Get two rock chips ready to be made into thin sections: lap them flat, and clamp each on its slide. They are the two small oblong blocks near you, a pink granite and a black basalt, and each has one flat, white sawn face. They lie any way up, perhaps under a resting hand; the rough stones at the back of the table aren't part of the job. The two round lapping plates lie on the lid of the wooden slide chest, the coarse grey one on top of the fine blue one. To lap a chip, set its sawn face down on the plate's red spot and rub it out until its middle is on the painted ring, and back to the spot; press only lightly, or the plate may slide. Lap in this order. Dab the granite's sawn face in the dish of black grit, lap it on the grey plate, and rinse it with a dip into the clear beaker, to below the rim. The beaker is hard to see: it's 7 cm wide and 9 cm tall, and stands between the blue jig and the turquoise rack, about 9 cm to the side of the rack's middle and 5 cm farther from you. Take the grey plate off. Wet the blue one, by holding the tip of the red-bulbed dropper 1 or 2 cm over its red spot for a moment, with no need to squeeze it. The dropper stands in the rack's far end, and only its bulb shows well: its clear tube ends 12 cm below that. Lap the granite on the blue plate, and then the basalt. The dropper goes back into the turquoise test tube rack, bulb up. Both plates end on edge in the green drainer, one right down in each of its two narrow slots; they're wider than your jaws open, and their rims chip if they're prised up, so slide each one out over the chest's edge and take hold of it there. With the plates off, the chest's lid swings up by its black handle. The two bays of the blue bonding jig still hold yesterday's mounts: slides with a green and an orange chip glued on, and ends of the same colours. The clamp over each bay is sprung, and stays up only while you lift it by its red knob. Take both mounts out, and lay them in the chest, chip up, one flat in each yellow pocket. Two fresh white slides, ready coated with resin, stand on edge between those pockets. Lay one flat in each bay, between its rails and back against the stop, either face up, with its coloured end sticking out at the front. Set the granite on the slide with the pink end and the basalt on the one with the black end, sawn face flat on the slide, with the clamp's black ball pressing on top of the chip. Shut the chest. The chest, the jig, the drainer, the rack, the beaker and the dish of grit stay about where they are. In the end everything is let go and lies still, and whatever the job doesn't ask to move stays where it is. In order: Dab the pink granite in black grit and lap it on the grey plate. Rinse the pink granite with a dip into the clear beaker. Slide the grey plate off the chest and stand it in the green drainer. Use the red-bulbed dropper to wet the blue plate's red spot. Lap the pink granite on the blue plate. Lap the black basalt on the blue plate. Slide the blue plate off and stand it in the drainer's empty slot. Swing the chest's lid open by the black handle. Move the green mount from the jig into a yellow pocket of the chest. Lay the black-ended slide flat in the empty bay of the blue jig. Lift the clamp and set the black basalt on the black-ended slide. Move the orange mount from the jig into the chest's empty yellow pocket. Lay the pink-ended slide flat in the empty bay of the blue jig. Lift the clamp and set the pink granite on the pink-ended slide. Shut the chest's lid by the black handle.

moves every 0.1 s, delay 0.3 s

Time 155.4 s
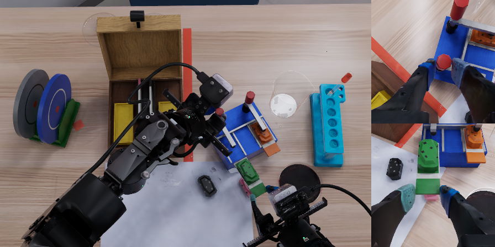C568 R538708299458550575587501549028e590642238 L521701334552570549569499427017e461657267

R502499501 L501501498
hold
hold
hold
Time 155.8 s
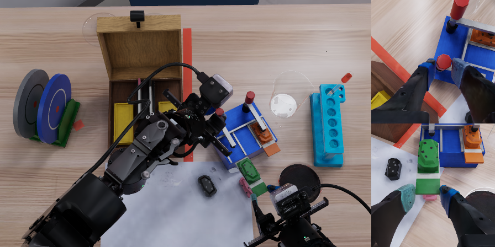C568 R538708299458550576588500548028e590641238 L521701334552570549569499427017e461657267

L500500500500500500530
L500500500500500500530
L501500500500500500520
hold
hold
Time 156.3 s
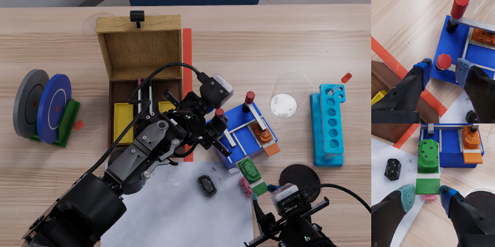C568 R539708299458550576588500548028e590641238 L521701334551571549569500427034e461657267

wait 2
L493486495
L486471489501501500500
R491497502503491497490 L479471477509513501500
R483494505506481494490 L474480466516524502500
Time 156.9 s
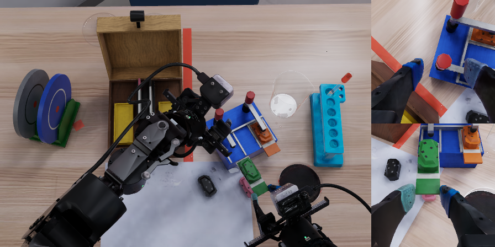C568 R539708299458550576588500548028e590641239 L520701334551571548568500427046e459656266

R477491508509473492490 L467490455518530504500
R476489510510471491490 L468492451519533504500
R476489511511470490490 L470493454518531504500
R475489511511469491490 L472494457516528504500
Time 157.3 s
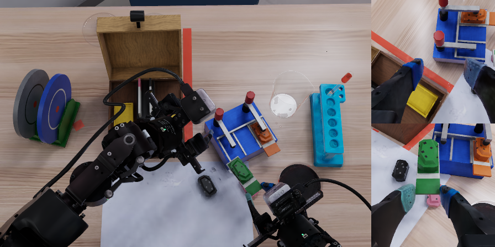C568 R534706300448548571578493562028e590641241 L511692324559566546551514415046e445654260

R475489511511469491490 L479495466511522503500
R474489512511470491490 L484497475508516503500
R474488512510473493490 L494497487504508501500
R477489511509476494490 L499499494
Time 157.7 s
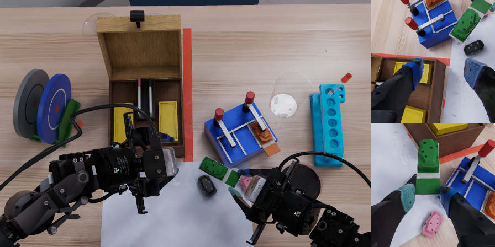C568 R524702303427546550543474586028e591640249 L499689308572560535512539409046e427644251

R484492508507482495490e491505515 L501499498e497495504
R487494506505487496490e492505511 L501499498e497494505
R493497504502494498490 L501498500
R496499503 L502497501
